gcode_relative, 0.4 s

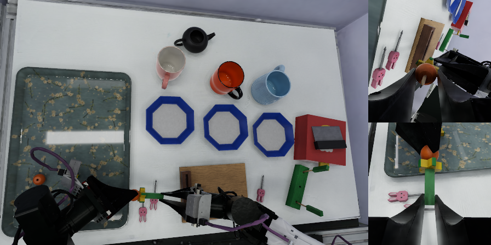R 200 122 94, 14 97 -19, 99 -14 2, 13. L 214 212 98, 50 -72 -47, 37 -32 87, 28. Camera 300 200 708, 15 -21 -97, -2 -98 21

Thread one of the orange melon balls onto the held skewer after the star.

T1 G91 G1 X1.0 Y0.3 Z1.7 A-8.8 B1.3 C-0.2 S0.0
T2 G91 G1 X1.2 Y0.9 Z-1.5 A0.2 B0.7 C0.6 S16.3
